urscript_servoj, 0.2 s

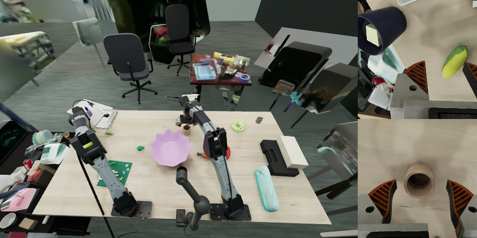R joints 24 142 139 -71 5 16, 503 -38 84, 28 5 -96, 14 -99 -1, 86. L joints 39 138 124 -57 -14 70, 400 632 73, 11 39 -91, -45 -80 -40, 65. Camera -130 -7 877, 66 3 -75, 3 -100 -1
servoj([0.4205, 2.4729, 2.4201, -1.2394, 0.0799, 0.2749]) # right
rq_move(52) # right
servoj([0.6893, 2.4020, 2.1707, -0.9968, -0.2371, 1.2166]) # left
rq_move(101) # left

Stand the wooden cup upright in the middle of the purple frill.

servoj([0.4247, 2.5479, 2.4442, -1.2537, 0.0807, 0.2793]) # right
rq_move(51) # right
rq_move(104) # left
